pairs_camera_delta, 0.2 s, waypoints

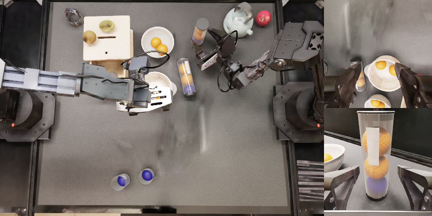R 131 -252 953, -59 -77 25, 81 -58 11, 63. L -21 -1 805, 26 13 96, -96 13 25, 61. Camera 943, 0 -18 -98

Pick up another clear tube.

R: position x=-4 y=+0 z=+0 rotation rx=+0.3 ry=-0.3 rz=-0.4 grip=+1 | L: position x=+0 y=+0 z=+0 rotation rx=-0.1 ry=+0.0 rz=-0.1 grip=+1
